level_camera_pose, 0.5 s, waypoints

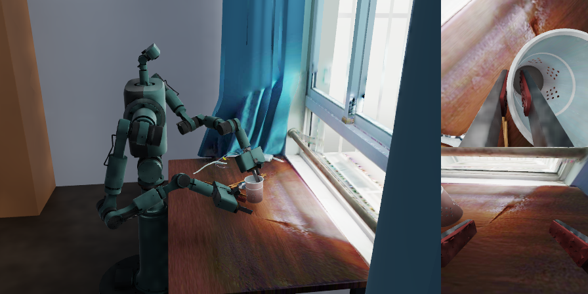R 102 770 1427, 87 47 17, 19 1 -98, 86. L 176 764 1652, 38 87 -32, -65 0 -76, 10. Camera 889, 0 34 94, 100 0 0
R526693607587547517519501402086 L544691663538587468435500424010

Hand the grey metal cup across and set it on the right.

R527702650584521550551500414086 L544691663538587468435500424000
